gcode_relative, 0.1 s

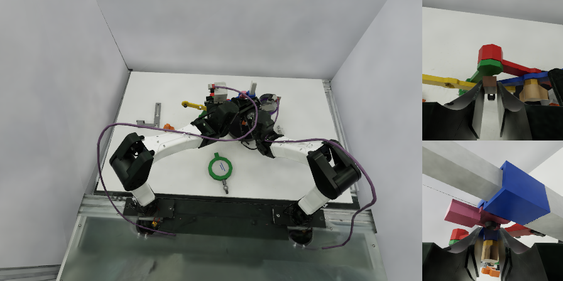R 414 -31 213, 95 30 -3, 13 -52 -85, 20. L 386 60 219, 96 16 -25, 17 -99 2, 15. Camera -159 42 930, 47 3 -88, 6 -100 0

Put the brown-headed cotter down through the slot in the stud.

T1 G91 G1 X0.0 Y0.0 Z0.0 A0.0 B0.0 C0.0 S0.0
T2 G91 G1 X0.0 Y0.0 Z0.0 A0.0 B0.0 C0.0 S0.0
